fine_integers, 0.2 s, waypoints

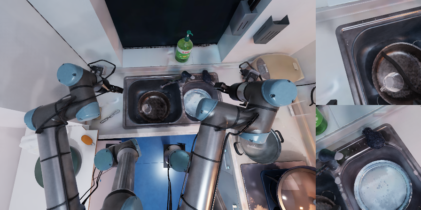R 353 -427 375, 37 -1 -93, -40 -90 -15, 87. L 382 156 316, 21 -14 -97, -23 -97 9, 88. Camera 112 -95 983, 27 1 -96, 1 -100 0
35338,-42738,37486,-29421,6644,-5599,8746,38248,15609,31551,29858,-3385,3422,8760

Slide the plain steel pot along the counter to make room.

33508,-54175,35190,-27886,11072,-3985,8747,38914,7634,24835,28978,-5177,563,8760
